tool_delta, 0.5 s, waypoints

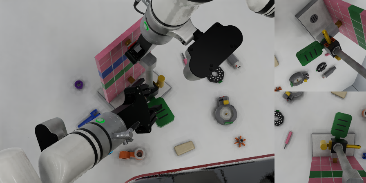R 7 579 302, -18 97 18, -72 0 -70, 24. L 30 600 212, 51 64 58, -26 -52 81, 30. Camera 831, 0 93 36, 100 0 0

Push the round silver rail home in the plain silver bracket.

R500500500500500500476 L513506520488522439501
